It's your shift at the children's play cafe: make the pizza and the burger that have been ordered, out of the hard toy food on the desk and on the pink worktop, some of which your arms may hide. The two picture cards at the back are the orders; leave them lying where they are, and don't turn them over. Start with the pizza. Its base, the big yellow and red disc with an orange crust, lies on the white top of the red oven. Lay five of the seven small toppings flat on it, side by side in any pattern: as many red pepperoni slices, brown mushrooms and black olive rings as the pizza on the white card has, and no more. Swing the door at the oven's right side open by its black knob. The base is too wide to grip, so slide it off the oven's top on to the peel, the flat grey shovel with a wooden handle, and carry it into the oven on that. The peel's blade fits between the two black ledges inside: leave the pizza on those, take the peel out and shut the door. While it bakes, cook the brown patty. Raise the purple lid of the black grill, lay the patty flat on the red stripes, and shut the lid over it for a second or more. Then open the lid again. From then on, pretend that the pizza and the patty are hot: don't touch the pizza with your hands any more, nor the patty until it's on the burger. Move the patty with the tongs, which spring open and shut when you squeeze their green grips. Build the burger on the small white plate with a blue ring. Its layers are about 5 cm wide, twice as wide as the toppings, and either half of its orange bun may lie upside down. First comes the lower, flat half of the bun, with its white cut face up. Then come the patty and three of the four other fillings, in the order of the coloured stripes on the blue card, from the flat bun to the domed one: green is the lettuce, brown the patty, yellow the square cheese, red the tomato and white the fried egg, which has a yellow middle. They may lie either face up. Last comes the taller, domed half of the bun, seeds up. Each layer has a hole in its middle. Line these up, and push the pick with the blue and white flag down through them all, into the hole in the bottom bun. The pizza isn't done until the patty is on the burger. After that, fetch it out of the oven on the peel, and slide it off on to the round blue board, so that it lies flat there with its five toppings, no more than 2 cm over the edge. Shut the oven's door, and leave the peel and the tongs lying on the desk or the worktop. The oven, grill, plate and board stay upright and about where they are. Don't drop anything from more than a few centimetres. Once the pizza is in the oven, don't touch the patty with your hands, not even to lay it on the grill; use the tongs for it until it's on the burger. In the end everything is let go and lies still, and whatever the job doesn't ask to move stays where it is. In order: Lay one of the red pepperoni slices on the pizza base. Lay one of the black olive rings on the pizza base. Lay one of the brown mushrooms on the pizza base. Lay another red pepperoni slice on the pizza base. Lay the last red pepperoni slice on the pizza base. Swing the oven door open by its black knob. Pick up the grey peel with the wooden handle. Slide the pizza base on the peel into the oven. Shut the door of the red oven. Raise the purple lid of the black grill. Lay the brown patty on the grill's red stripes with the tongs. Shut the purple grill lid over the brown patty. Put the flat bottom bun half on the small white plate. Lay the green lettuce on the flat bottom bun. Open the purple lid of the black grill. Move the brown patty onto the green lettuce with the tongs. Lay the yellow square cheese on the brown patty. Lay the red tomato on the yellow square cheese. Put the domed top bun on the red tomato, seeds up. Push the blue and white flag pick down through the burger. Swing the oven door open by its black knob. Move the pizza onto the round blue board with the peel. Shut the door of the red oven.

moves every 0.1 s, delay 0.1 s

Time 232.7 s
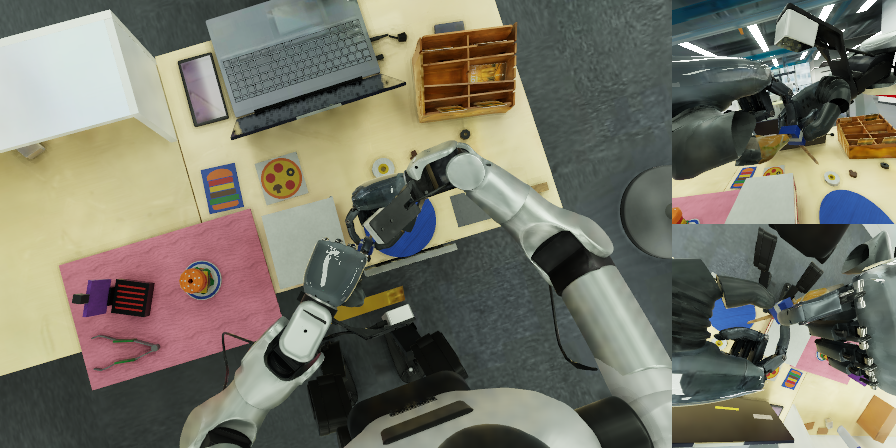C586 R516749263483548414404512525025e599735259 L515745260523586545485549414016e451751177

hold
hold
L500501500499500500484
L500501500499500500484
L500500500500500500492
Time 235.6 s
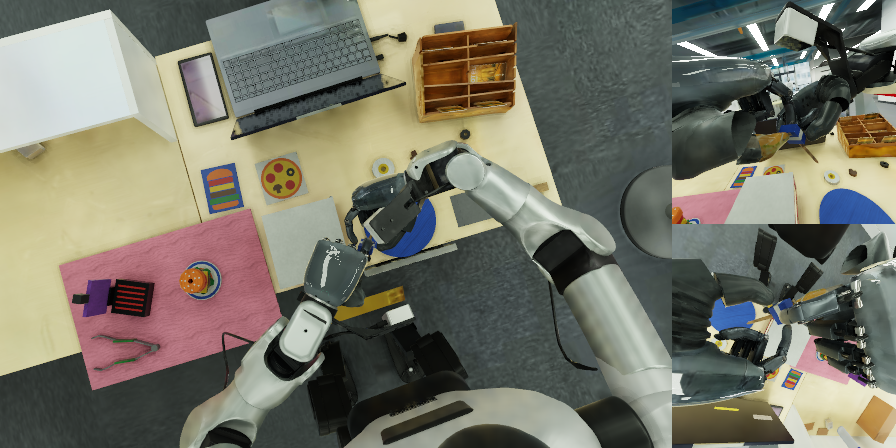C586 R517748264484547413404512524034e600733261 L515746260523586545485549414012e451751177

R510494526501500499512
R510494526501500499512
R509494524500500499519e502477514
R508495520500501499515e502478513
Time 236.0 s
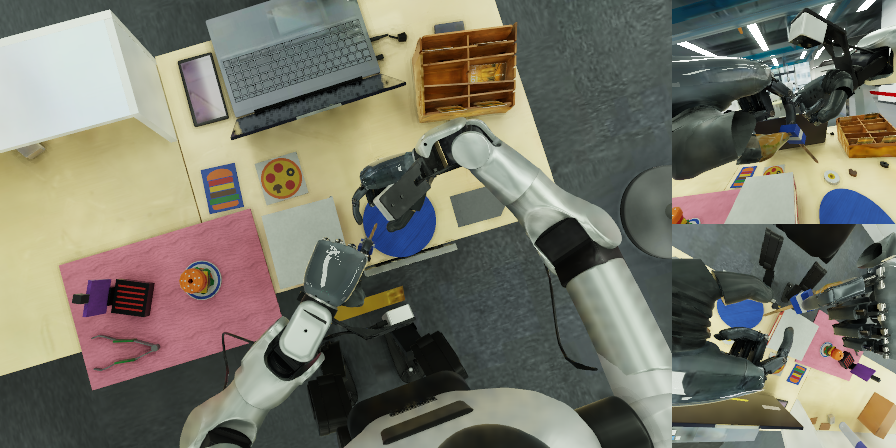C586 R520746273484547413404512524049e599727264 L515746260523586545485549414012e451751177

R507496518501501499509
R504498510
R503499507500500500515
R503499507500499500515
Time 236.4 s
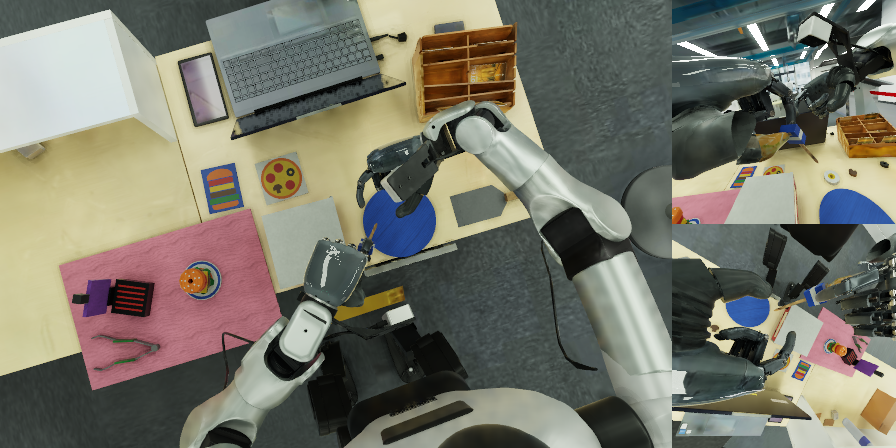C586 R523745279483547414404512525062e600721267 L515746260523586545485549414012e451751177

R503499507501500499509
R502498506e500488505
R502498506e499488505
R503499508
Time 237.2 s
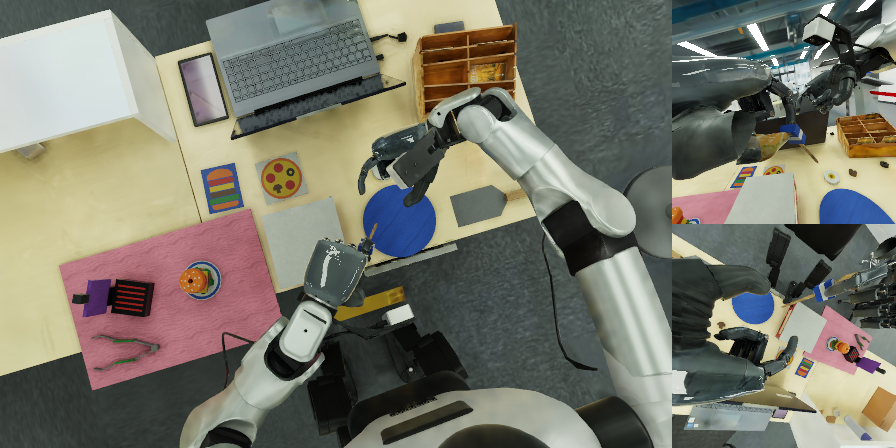C586 R524743283483548414404512525068e598716269 L515746260523586545485549414012e451751177

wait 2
L486502498498500501492
L472505495496500502492
L468507494495500503492
L473507494496500503492
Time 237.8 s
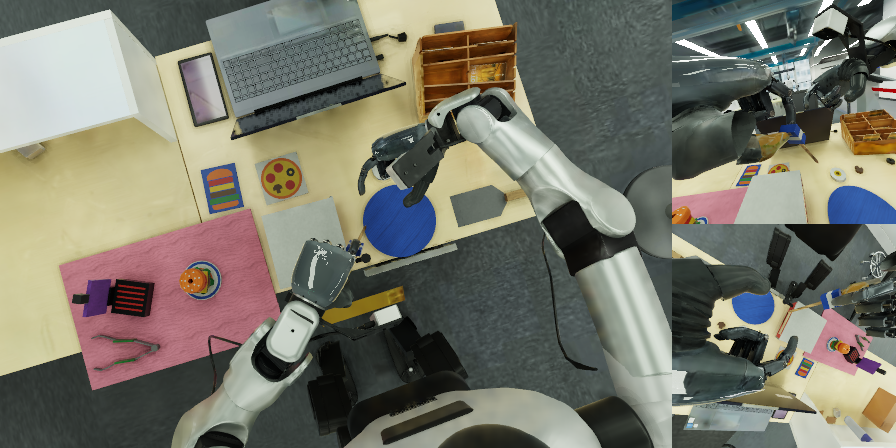C586 R524743283484548414404512525068e598716269 L507747259522589541484545412012e447749175

L478505495497500503492
L488504497
L490503497498500501492
L490502497
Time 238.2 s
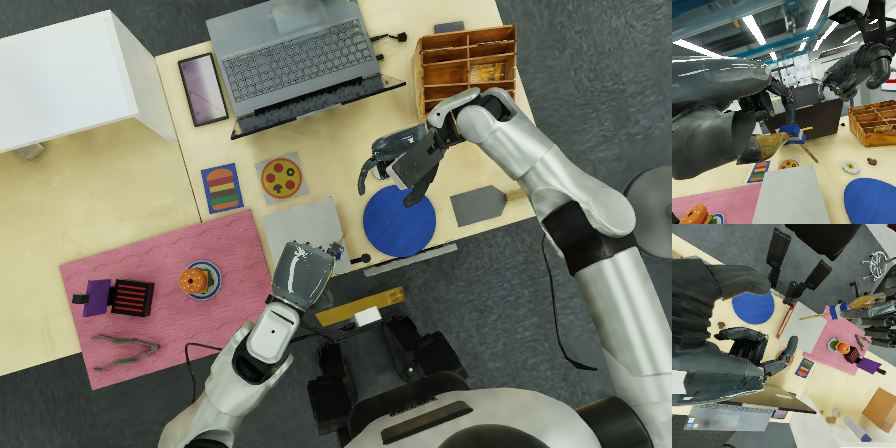C586 R524744283484548414404512525068e598716269 L501748258520590538484542411012e442748173

L489502497498500501492
L492503497
L494502498
L494502498499501501492
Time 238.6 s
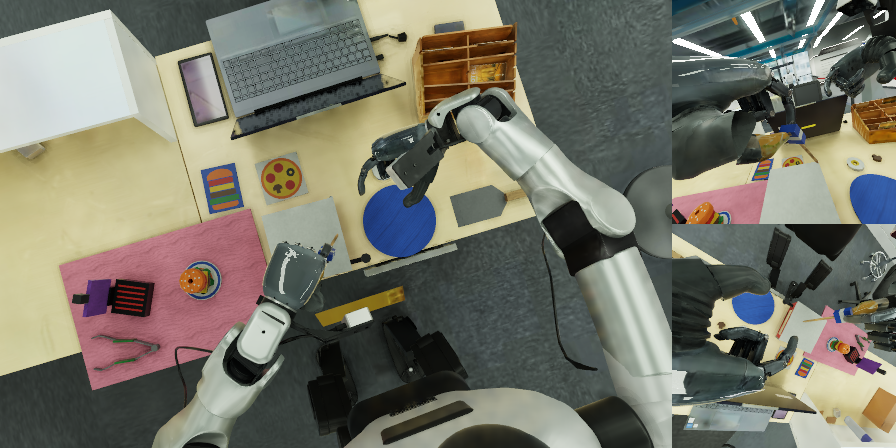C586 R524744283484548414404512525068e598716269 L497749257519591537483540410012e439747172

L494502498
L494501498498500501492
L495501498
L497500499
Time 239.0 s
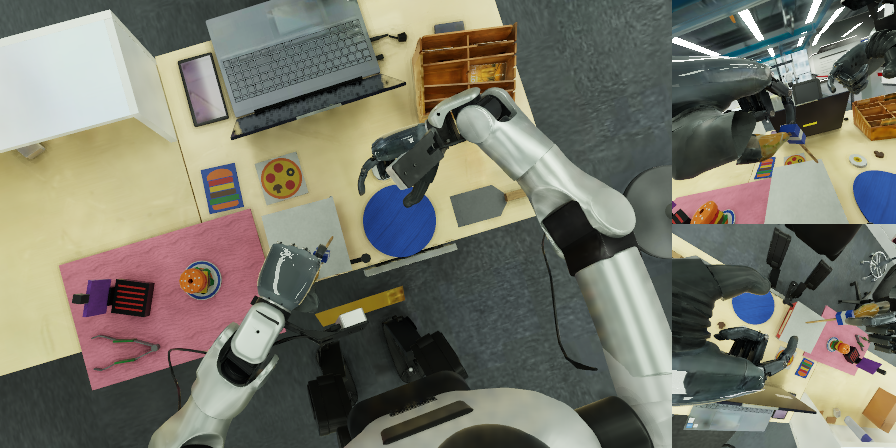C586 R524744283484548414404512525068e598716269 L495749257518592535483538409012e438746171

hold
hold
hold
L499503499499502501492e496497500
L492512498497505504492e486490502
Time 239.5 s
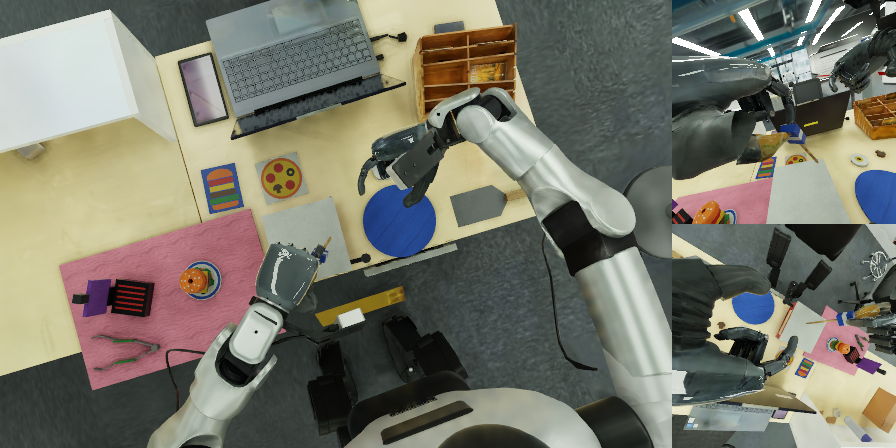C586 R524744283484548414404512525068e598716269 L495749256518592535481538409012e435745171

L479523497494507507492e472479503
L461530496490508510492e461468502
L440531495488507512492e455458499
L420526495487503512492e453450494
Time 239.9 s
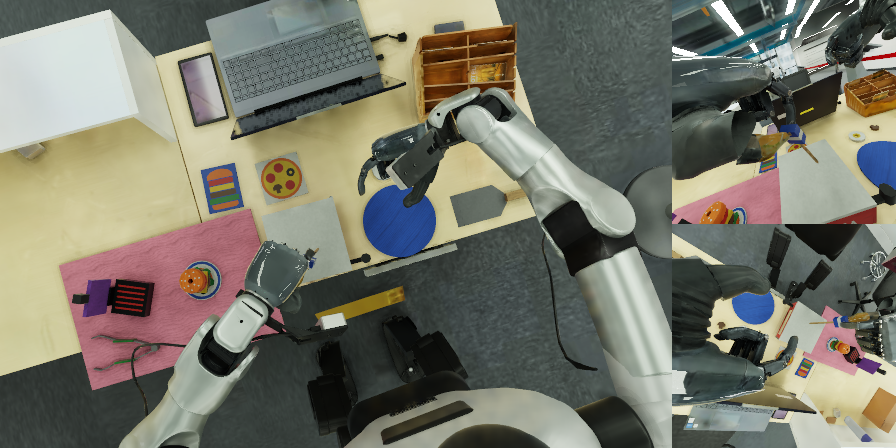C586 R524744283484548414404512525068e598716269 L483761253512597519466523409012e424734171

L404517492487498511492e456445487
L396505490489493509492e462445481
L397494487492490507492e470449476
L408487486495489505492e478456476
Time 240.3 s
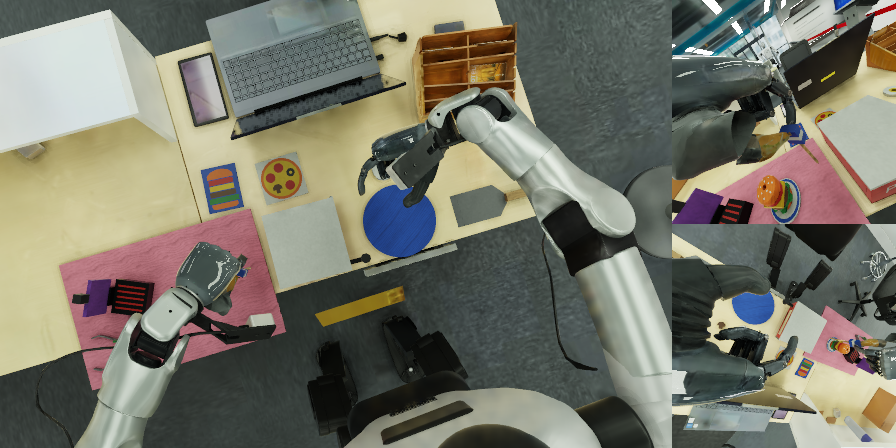C586 R524744283484548414404512525068e598716269 L446765248502600502469503405012e410716165

L428485486497490503492e486466479
L454488491499493502492e492480486
L479494496500497502492e497492494
L495499499
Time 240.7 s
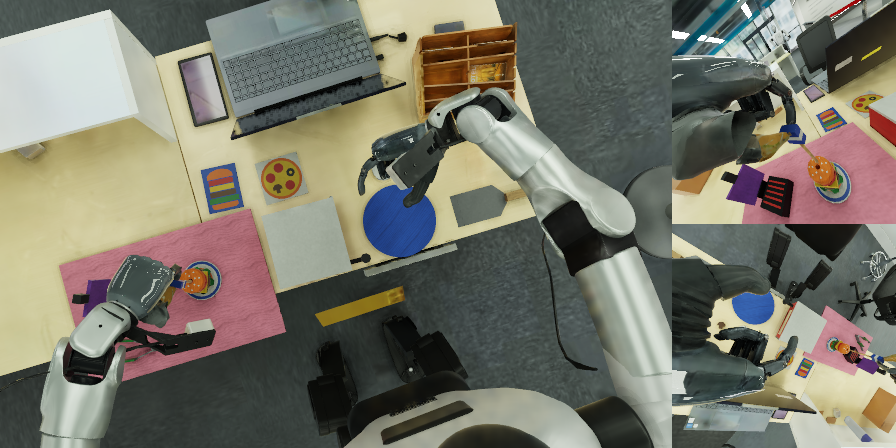C586 R524744283484548414404512525068e598716269 L427761243499600500479500402012e405706159

hold
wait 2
L499503500
L499505500
L499506501
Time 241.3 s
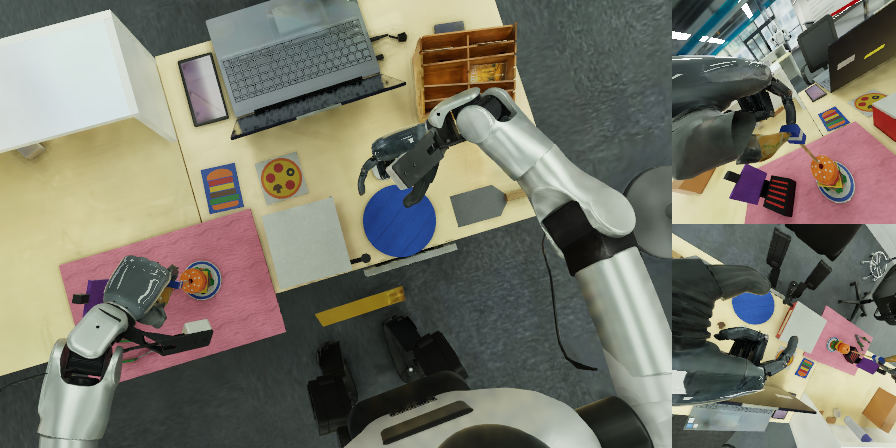C586 R524744283484548414404512525068e598716269 L426761244499600500479500402012e405705159

L500507500501500501492
L500506500
L500507499
L500507500
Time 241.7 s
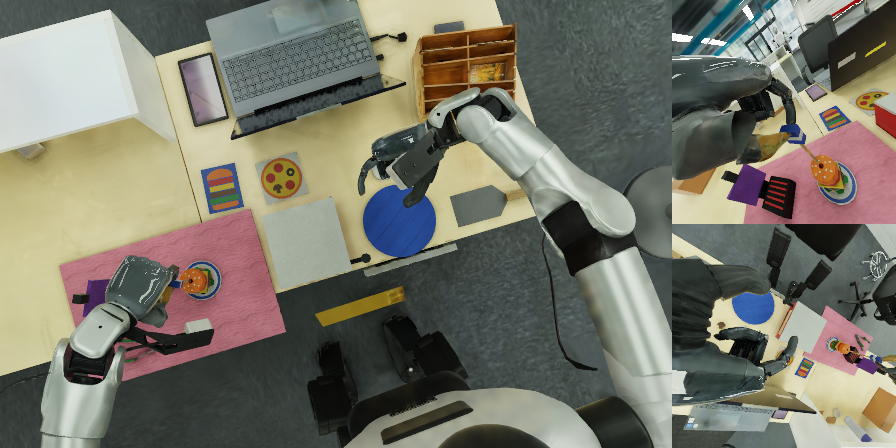C586 R524744283484548414404512525068e598716269 L426763244498600501478501402012e405706159

L501508500
L501507500
L500507500
L500507500e502508500
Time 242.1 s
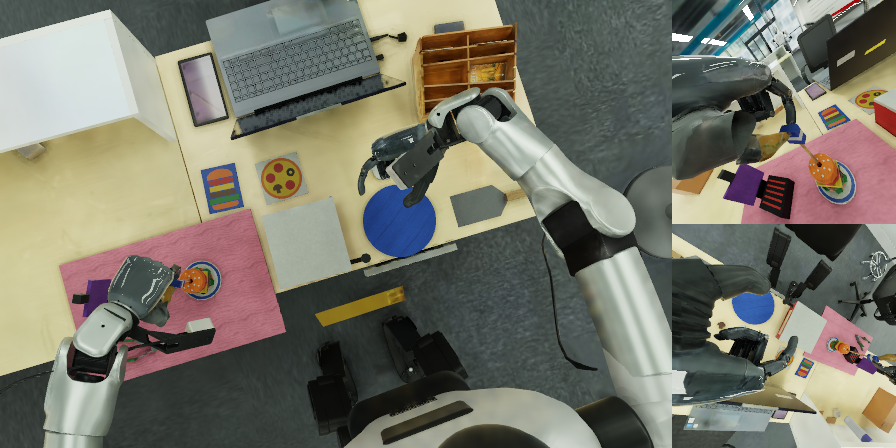C586 R524744283484548414404512525068e598716269 L426766244498600501478501402012e406708159

L500506500e502508499
L502508498
L501508498
L501507500
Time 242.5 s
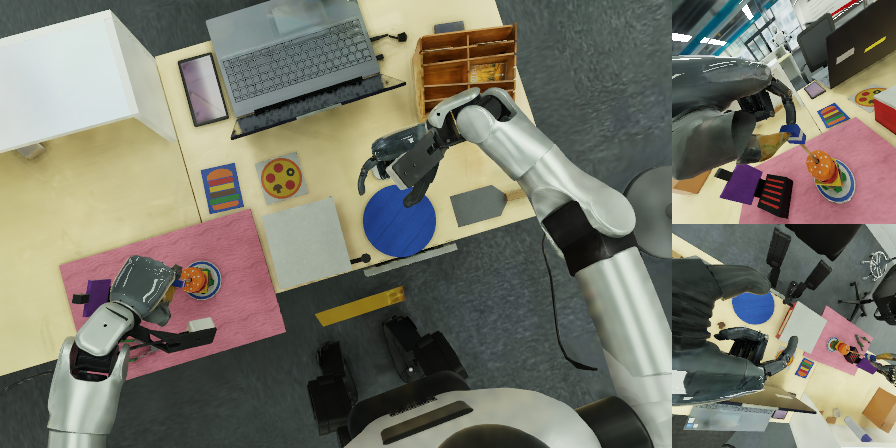C586 R524744283484548414404512525068e598716269 L426768244498600501478501402012e406709159

L500507500
L501507499
L501507499
L501507499
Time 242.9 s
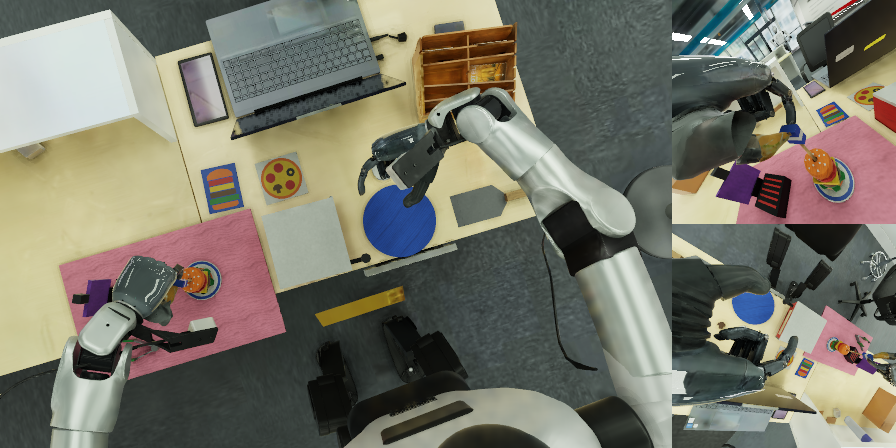C586 R524744283484548414404512525068e598716269 L427770243498600501478501402012e407710160

L500506500
L500506500
L500507500
L500508499
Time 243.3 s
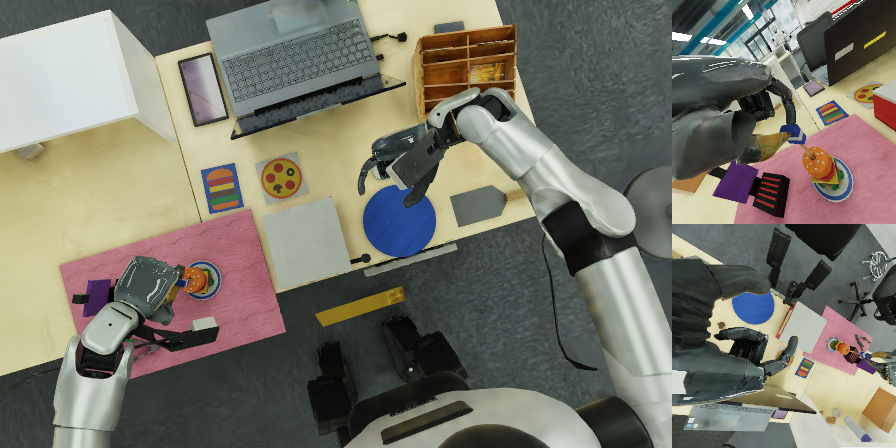C586 R524744283484548414404512525068e598716269 L426772244498600501478501402012e407711160

L500508499
L501507500
L501507500
L501507500
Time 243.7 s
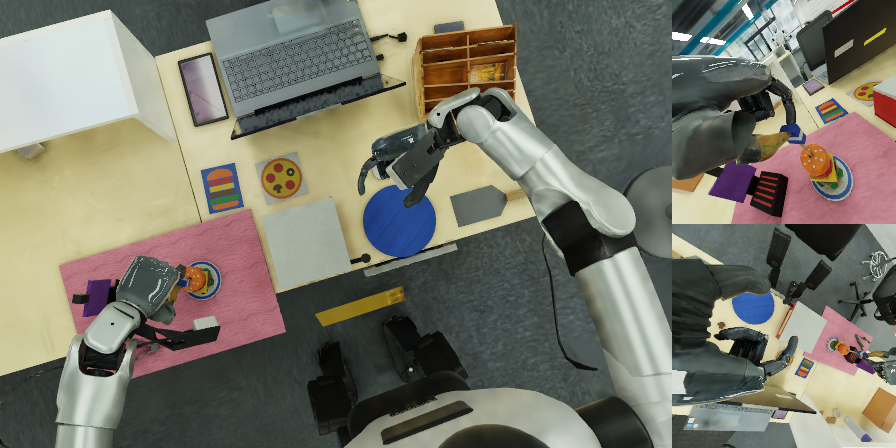C586 R524744283484548414404512525068e598716269 L426774244498600502478501402012e407712160

L500500500
L500500500500500500492
hold
hold
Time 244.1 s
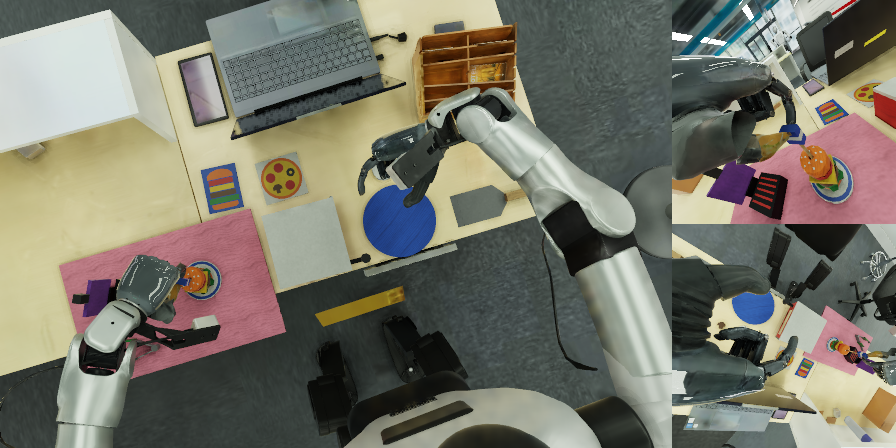C586 R524744283484548414404512525068e598716269 L427774244498600502478501402012e408712161

hold
L500499500
L500497500
L499497498
L499498497
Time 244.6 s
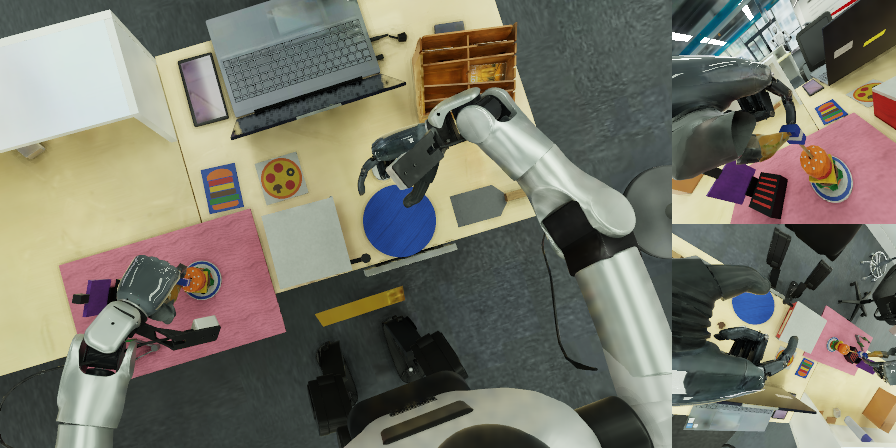C586 R524744283484548414404512525068e598716269 L427774244498600502478501402012e407712160

L499499497
L499500497
L499502498
L500504499
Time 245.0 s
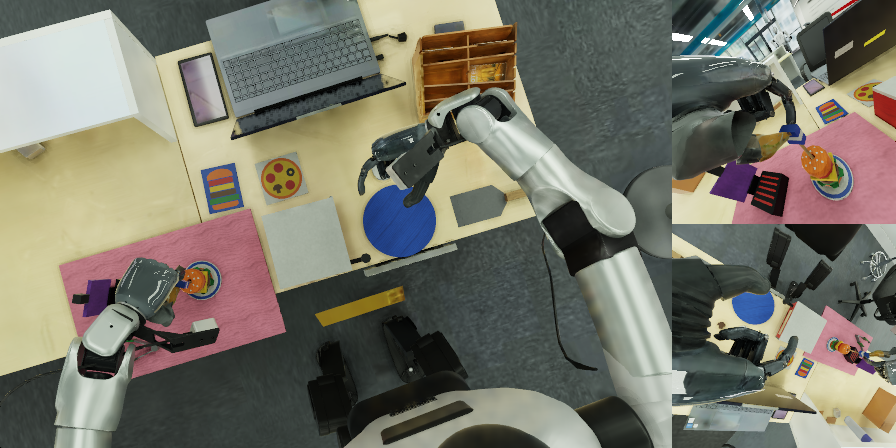C586 R524744283484548414404512525068e598716269 L426774243498600502478501402012e407712159

L500506499
L500507500
L500508500
L501507500
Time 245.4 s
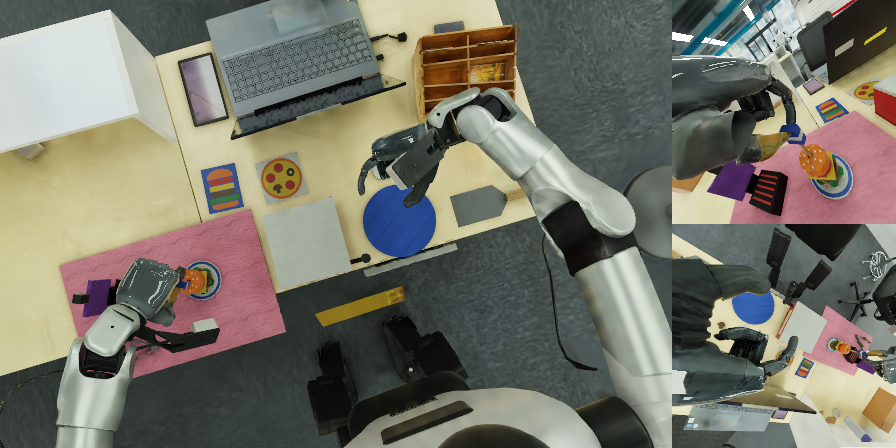C586 R524744283484548414404512525068e598716269 L426776243498600502479502402012e408713160

L501507499
L501507500
L501507500
L500507499
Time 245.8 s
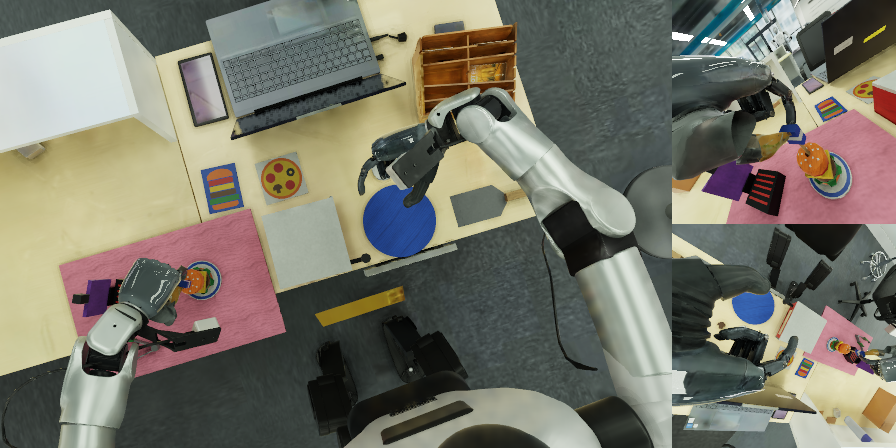C586 R524744283484548414404512525068e598716269 L426778243498600502479502402012e408714160

L500507499
L500506500
L501506500
L501506500
